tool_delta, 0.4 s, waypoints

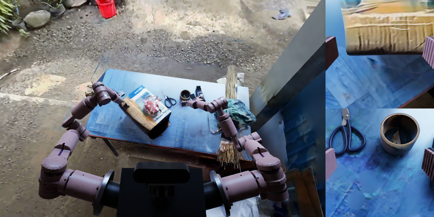R 176 1126 711, -25 74 63, 93 0 36, 81. L -247 1052 643, 19 94 30, 69 9 -72, 80. Camera 1269, 0 87 50, 100 0 0

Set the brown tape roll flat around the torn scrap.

done
